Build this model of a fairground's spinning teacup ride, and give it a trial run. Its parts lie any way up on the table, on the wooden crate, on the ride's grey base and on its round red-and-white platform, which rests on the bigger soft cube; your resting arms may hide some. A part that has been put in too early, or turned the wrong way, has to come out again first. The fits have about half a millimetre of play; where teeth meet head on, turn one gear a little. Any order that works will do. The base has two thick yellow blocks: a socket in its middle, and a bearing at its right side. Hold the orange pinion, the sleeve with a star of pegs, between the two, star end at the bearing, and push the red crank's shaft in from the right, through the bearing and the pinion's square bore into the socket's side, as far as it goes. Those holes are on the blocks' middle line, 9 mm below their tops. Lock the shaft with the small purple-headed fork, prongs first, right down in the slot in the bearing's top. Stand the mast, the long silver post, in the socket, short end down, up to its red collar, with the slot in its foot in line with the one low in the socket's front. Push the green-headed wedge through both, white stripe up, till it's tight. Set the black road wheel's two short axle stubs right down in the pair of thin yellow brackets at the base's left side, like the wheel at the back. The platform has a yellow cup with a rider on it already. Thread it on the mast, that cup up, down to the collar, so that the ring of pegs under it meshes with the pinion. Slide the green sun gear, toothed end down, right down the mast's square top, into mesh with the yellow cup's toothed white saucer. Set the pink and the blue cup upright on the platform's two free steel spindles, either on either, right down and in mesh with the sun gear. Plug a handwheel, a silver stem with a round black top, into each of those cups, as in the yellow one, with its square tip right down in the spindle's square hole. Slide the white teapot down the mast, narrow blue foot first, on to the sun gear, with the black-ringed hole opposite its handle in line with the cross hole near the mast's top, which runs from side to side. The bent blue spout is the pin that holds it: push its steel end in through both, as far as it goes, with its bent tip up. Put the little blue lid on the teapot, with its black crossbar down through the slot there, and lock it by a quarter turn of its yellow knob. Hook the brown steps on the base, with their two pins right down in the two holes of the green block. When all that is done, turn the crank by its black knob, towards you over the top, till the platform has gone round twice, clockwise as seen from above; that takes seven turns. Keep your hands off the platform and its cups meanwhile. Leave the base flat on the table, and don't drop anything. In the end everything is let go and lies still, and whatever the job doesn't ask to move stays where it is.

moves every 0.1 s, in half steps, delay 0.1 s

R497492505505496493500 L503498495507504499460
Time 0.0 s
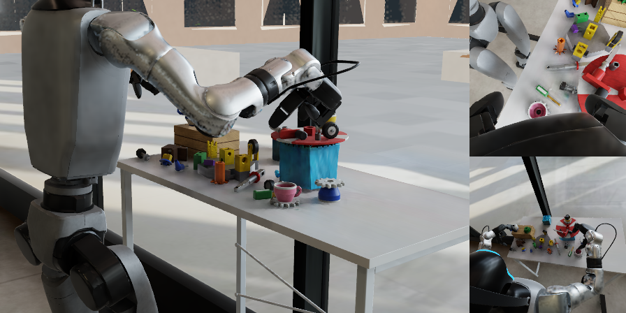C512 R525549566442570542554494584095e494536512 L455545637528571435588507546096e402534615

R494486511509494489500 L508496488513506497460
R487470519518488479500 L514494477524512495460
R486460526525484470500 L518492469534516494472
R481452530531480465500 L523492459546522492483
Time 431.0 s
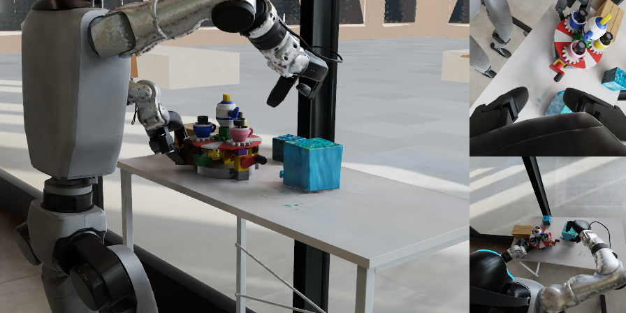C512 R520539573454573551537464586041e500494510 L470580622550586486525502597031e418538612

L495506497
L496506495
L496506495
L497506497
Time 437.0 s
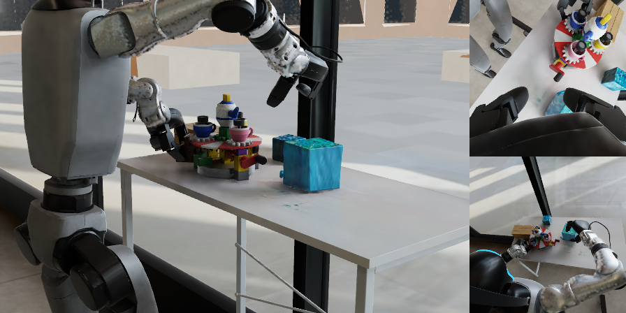C512 R520539573454573551537464586041e500494510 L470579622549586488524500597031e419538611

L498514489494502505490
L496514490494502505490
L495512491495502504490
L494512490494502502490
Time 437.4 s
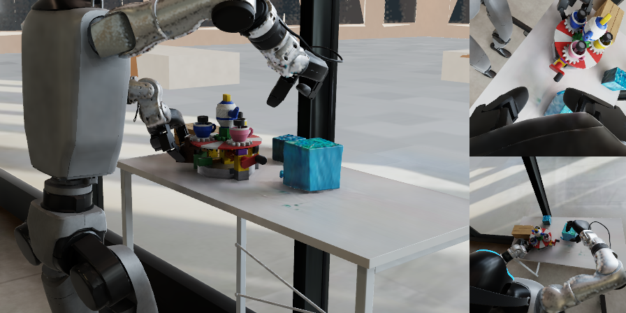C512 R520539573454573551537464586041e500494510 L470579623548587488523500597031e419538611

L494512490494502502490
L494510490495502504490
L494510490495502504490
L494510490495502504490
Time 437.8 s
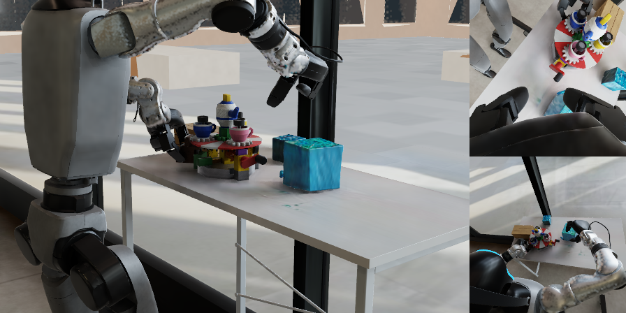C512 R520539573454573551537464586041e500494510 L470579623549586488524500597031e419538611

L494510490495502504490
L495510491
L495510491
L496506495
L497504500
L496504498
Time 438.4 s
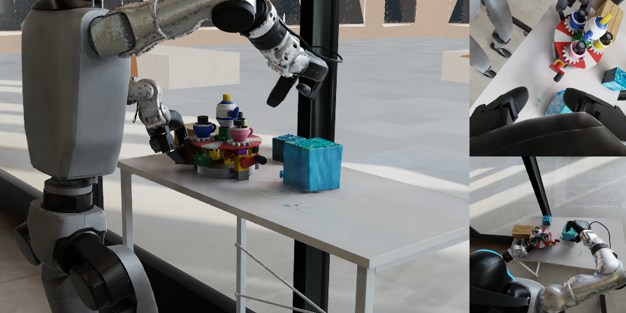C512 R520539573454573551537464586041e500494510 L470580622548587486524502597031e419538611

L496504498
L499502498
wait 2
L500498500
L503496503
L501496502
hold
L501496502
L503496503
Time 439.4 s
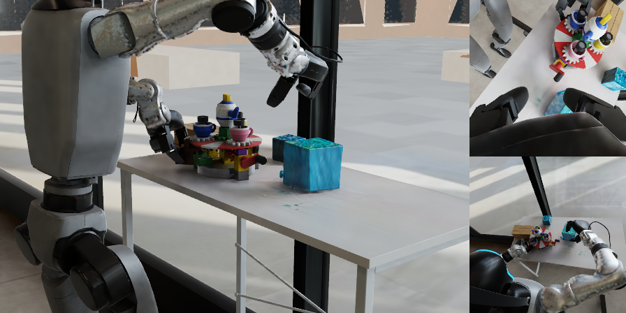C512 R520539573454573551537464586041e500494510 L470580622547587486524503597031e419538611

L503496503
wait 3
L500496500504500505490
L498494501505500509490
L498496501507500508490
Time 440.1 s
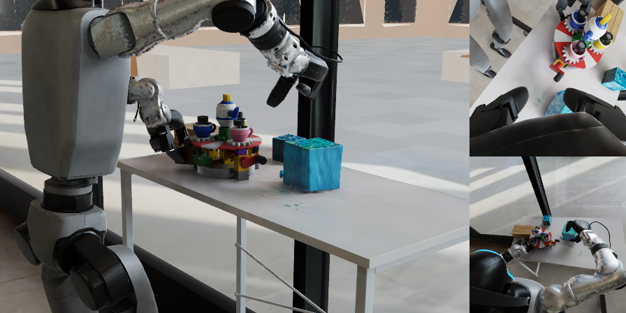C512 R520539573454573551537464586041e500494510 L470580622546588486525502597031e420538611

hold
L498502501
L500504500
L500508500
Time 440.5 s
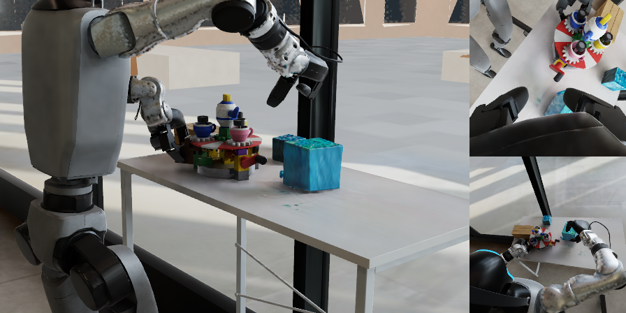C512 R520539573454573551537464586041e500494510 L470579622544589488525501597031e421538611

L498510501
L500510500
L500510500
L499510498
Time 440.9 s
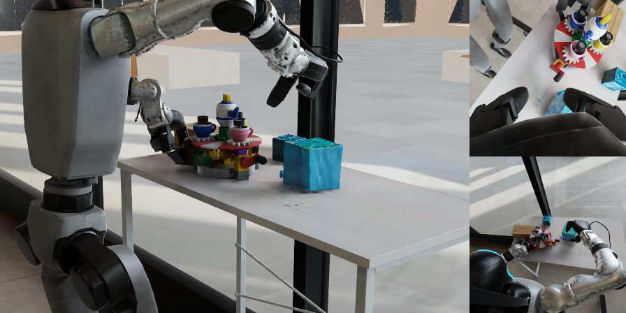C512 R520539573454573551537464586041e500494510 L470580622544589488524501597031e421538611

L499508498
L500506500
L499506498
L499504498
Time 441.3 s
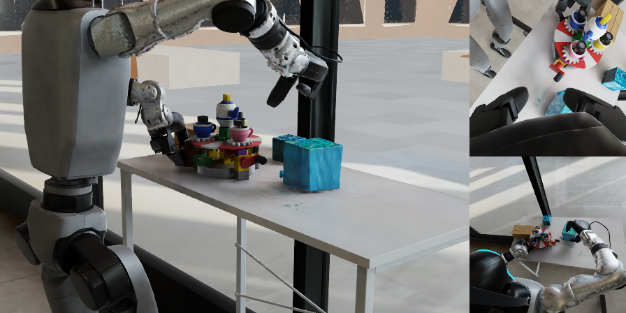C512 R520539573454573551537464586042e500494510 L470581622544589488524501597031e421538610

hold
hold
L499504498
L499504498
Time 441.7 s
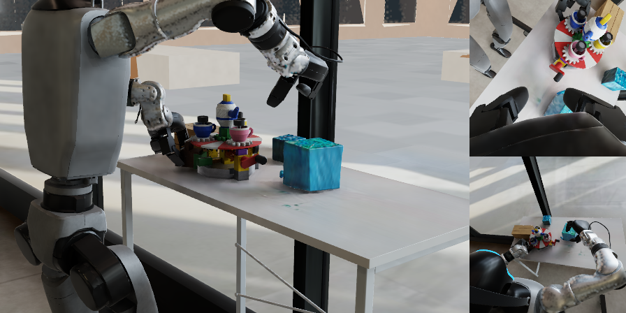C512 R520539573454573551537464586042e500494510 L470581622544589488524501597031e421539610

L499506498
L499506498
L499506498
L500500500
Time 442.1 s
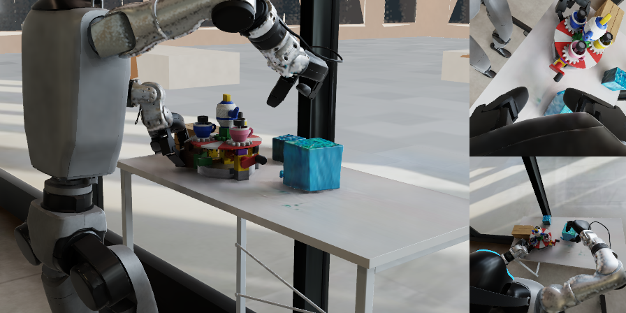C512 R520539573454573551537464586042e500494510 L470582622544589489524500597031e421539610

hold
L499498498
L499496498
hold
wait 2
